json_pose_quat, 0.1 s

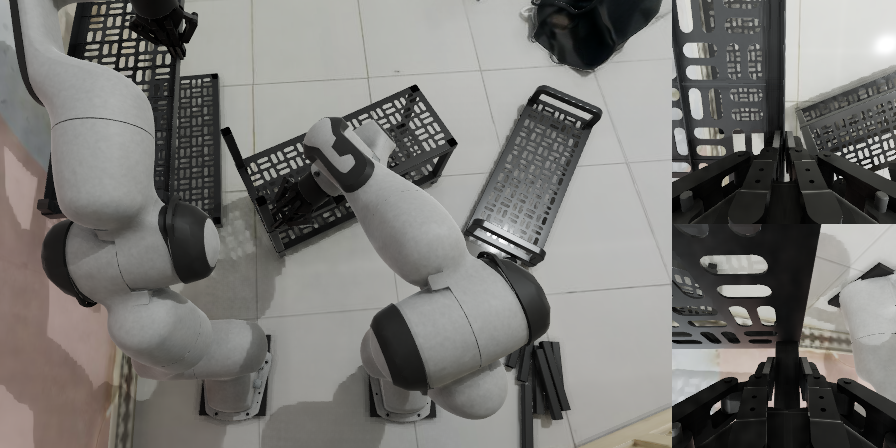R 305 100 264, -38 73 -57, -89 -45 1, 21. L 561 279 531, -1 0 -100, 9 -100 0, 4. Camera -50 -39 1190, 35 0 -94, 1 -100 1
{"right": {"position": [0.305, 0.100, 0.264], "rotation": [0.241, -0.753, 0.465, 0.399], "gripper": 0.021}, "left": {"position": [0.561, 0.279, 0.531], "rotation": [0.001, 0.999, 0.045, -0.007], "gripper": 0.004}}

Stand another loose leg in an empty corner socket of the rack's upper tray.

{"right": {"position": [0.304, 0.099, 0.259], "rotation": [0.240, -0.756, 0.463, 0.396], "gripper": 0.000}, "left": {"gripper": 0.000}}
